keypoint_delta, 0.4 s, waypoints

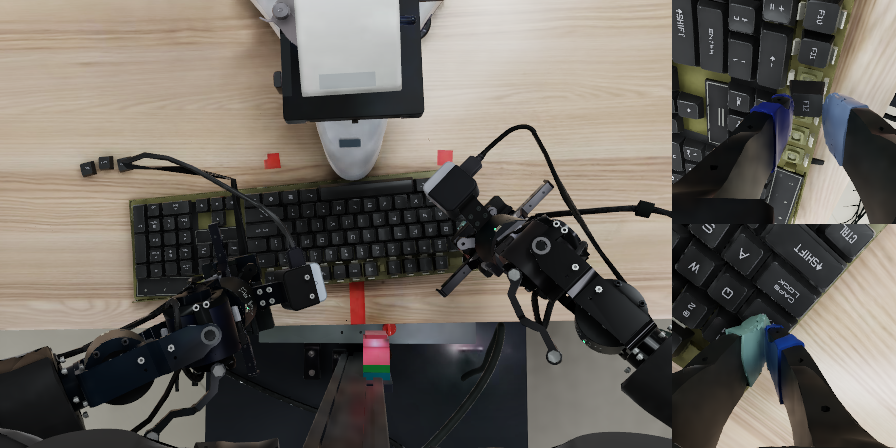R 127 814 52, -18 96 20, 70 -2 71, 0. L -131 796 -13, 7 98 18, 23 16 -96, 16. Camera 853, -4 100 7, 100 4 0

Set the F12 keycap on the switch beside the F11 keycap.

R500500500 L502506512493500488499506480
